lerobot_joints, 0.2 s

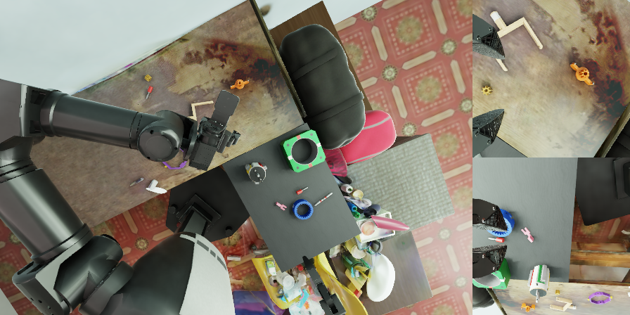R joints 61 -65 -62 -118 11 -66 50, 257 -292 181, 21 61 -76, 25 72 65, 18. L joints -118 64 -123 -127 162 7 71, 412 228 144, 27 8 -96, 26 -96 0, 72. Camera 416 173 819, -8 -7 -99, 66 -75 0
{"right_j1.pos": 60.5, "right_j2.pos": -65.4, "right_j3.pos": -61.8, "right_j4.pos": -118.1, "right_j5.pos": 11.2, "right_j6.pos": -65.7, "right_j7.pos": 50.4, "right_grip.pos": 19, "left_j1.pos": -118.0, "left_j2.pos": 63.6, "left_j3.pos": -123.2, "left_j4.pos": -127.2, "left_j5.pos": 162.3, "left_j6.pos": 7.4, "left_j7.pos": 71.5, "left_grip.pos": 78}

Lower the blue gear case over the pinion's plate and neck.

{"right_j1.pos": 60.5, "right_j2.pos": -65.2, "right_j3.pos": -62.0, "right_j4.pos": -118.1, "right_j5.pos": 11.1, "right_j6.pos": -65.7, "right_j7.pos": 50.5, "right_grip.pos": 19, "left_j1.pos": -118.0, "left_j2.pos": 63.6, "left_j3.pos": -123.2, "left_j4.pos": -127.2, "left_j5.pos": 161.9, "left_j6.pos": 7.7, "left_j7.pos": 70.8, "left_grip.pos": 77}
